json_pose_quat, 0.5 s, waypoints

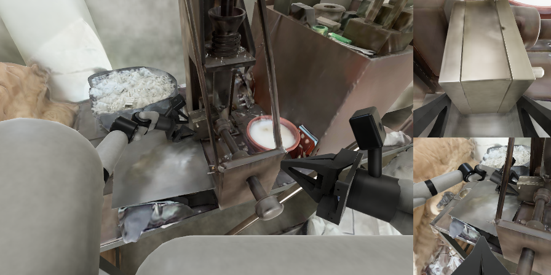R 264 -73 363, 61 73 -30, 70 -68 -24, 0. L 603 119 135, 28 -82 -49, -95 -32 -2, 69. Base. Camera 63 60 640, 70 0 -72, 0 -100 -1
{"right": {"position": [0.264, -0.073, 0.363], "rotation": [0.319, -0.767, -0.246, -0.500], "gripper": 0.000}, "left": {"position": [0.603, 0.119, 0.135], "rotation": [0.289, 0.698, -0.508, 0.414], "gripper": 0.069}, "base": [0.000, 0.000, 0.000]}

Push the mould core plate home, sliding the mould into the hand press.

{"left": {"position": [0.601, 0.128, 0.136], "gripper": 0.070}, "base": [0.000, 0.000, 0.001]}
